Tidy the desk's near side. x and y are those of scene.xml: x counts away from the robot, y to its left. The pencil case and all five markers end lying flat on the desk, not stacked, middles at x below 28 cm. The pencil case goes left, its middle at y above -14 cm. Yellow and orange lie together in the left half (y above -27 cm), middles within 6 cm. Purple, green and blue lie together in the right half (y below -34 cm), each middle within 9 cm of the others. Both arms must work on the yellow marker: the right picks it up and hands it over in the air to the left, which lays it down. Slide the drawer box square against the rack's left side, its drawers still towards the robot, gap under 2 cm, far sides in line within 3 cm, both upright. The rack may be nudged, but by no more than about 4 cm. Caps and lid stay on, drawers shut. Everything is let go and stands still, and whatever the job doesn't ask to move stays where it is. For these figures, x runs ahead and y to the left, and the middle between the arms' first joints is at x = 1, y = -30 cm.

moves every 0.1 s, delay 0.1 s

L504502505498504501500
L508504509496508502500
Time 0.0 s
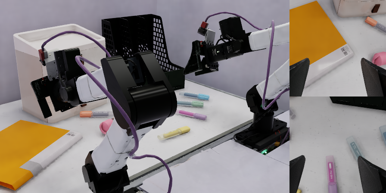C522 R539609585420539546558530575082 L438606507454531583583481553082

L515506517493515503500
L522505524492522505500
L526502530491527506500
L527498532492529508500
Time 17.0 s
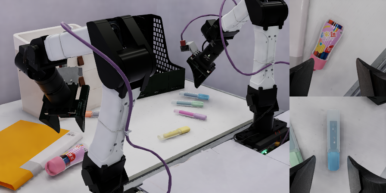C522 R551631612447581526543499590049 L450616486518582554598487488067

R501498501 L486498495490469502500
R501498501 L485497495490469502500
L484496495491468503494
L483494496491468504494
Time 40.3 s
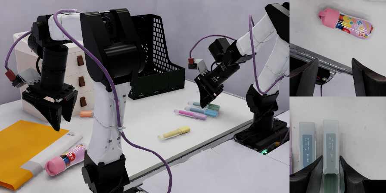C522 R553642583443575533548499588034 L444610480478597507532501595052

R502505498
hold
hold
hold
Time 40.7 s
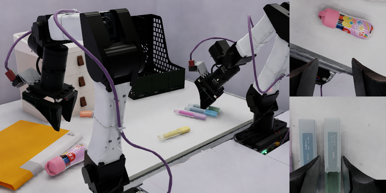C522 R553643583443575532549500587032 L444610480478597507532501595052

hold
hold
hold
hold
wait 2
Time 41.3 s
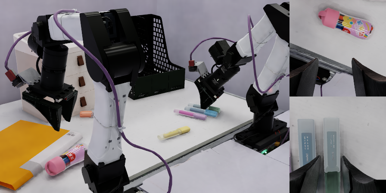C522 R553643583443576533550499587032 L444610480478597507532501595052

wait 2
R500495500
R500489500
R500478499
R500466500
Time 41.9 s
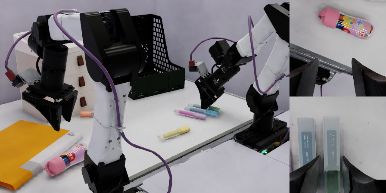C522 R554642582444576532550500587032 L444610480478597507532501595052

R486461501500497501500
R475463498500495501500
R464478492498493500500
R458490488497492499500
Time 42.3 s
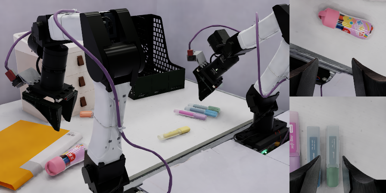C522 R548631583441574532546498589032 L444610480478597507532501595052

R455497490497493498500
R464495497499496500500
R459490502501496502504
R454486505503496504500
